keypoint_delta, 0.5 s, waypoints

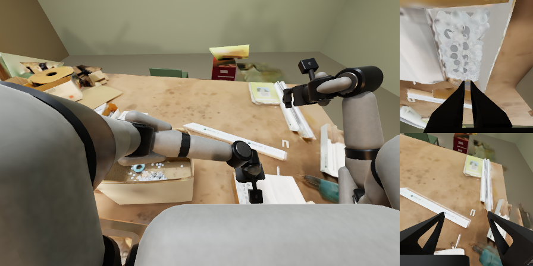R 366 315 492, 12 65 75, 98 -21 2, 89. L 180 577 298, -1 99 17, -100 0 -4, 11. Base. Camera 659, 0 72 70, 100 0 0

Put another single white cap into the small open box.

R500500500500500500500501500 L500513501507500500495500500 B500500500
